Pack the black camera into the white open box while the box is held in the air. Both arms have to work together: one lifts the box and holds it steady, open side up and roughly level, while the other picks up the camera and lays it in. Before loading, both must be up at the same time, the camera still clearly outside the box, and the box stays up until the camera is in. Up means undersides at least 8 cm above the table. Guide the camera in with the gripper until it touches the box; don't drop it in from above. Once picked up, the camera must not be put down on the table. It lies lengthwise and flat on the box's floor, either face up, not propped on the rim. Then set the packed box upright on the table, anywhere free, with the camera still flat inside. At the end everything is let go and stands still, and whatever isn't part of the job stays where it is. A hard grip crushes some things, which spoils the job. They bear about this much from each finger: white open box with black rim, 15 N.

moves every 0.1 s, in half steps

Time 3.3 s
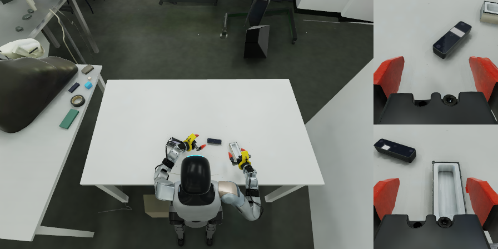C560 R574776365473539588596503528075e578759279 L526778384579541545551497414073e466768326

R529518492487502494500 L542522512497524517500
R523510493492502495500 L522510509499514509500
R520508494493502496500 L519506512500510507500
R520508494493504496500 L520500513501510506500
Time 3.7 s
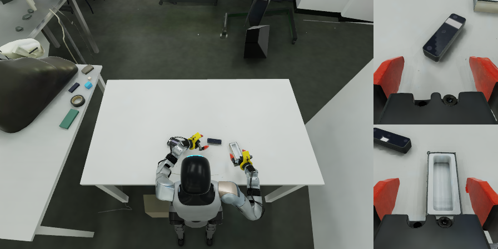C560 R576778364473544586596503528075e579757280 L531782384580548536542498409073e470764331

R521510497493504496500 L519498514501510506500
R521508497493504496500 L515498514502510504500
R519508496496502495500 L515496514502508504500
R517506496496502495500 L515494514502508504500
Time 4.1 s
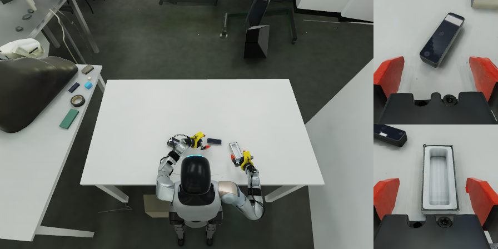C560 R578780363474547584596503528075e579757280 L534783385581551530536498407073e473762334

R518506497496502495500 L516492512502508504500
R515506498496502495500 L513492513502506504500
R514504497 L509490512
R511500497 L503488511
